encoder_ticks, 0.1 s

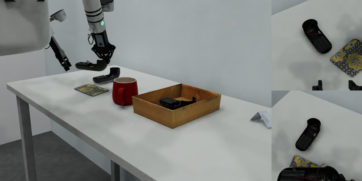R joints 94 114 -150 -56 62 56 62, 399 119 130, 39 21 -90, 48 -88 0, 6. L joints -10 -65 125 87 -84 -38 30, 348 328 84, 37 -29 -88, -61 -80 0, 62. Camera -302 -812 362, 65 71 -29, 74 -68 0
3122,3345,340,1412,2755,2683,2751,6,1936,1312,3466,3040,1091,1615,2387,62

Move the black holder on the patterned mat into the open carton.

3122,3341,340,1411,2757,2686,2751,0,1936,1312,3466,3040,1091,1615,2387,62
